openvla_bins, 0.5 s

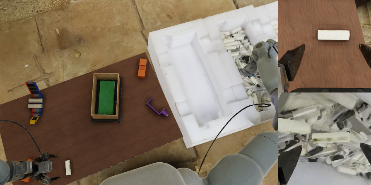R 573 -128 1397, 18 11 98, -73 -65 20, 90. L -354 328 1172, 49 17 85, 19 94 -30, 84. Camera 1447, 0 -30 -95

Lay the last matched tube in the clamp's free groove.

128 128 128 128 128 128 227 130 133 132 128 129 132 211
